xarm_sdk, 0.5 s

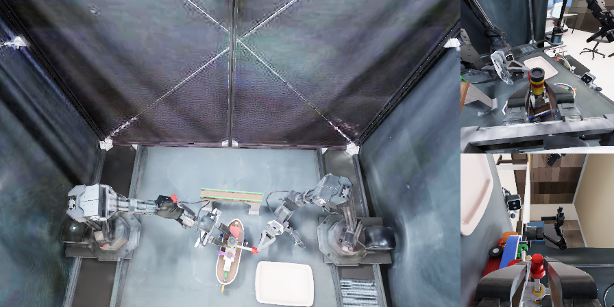R -55 -116 100, -82 57 1, 1 1 100, 14. L -40 -6 154, -43 -86 -26, -90 44 0, 29. Camera -222 6 1251, 44 0 -90, 2 -100 1
right.set_servo_cartesian([-55.2, -116.2, 99.9, 89.5, -0.8, -124.6])
right.set_gripper_position(180)
left.set_servo_cartesian([-40.0, -6.2, 153.8, 179.7, -74.7, -116.0])
left.set_gripper_position(378)

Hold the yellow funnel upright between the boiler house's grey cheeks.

right.set_servo_cartesian([-55.2, -116.2, 99.9, 89.6, -0.9, -124.7])
right.set_gripper_position(0)
left.set_servo_cartesian([-39.9, -6.8, 151.6, 179.8, -74.6, -116.0])
left.set_gripper_position(0)
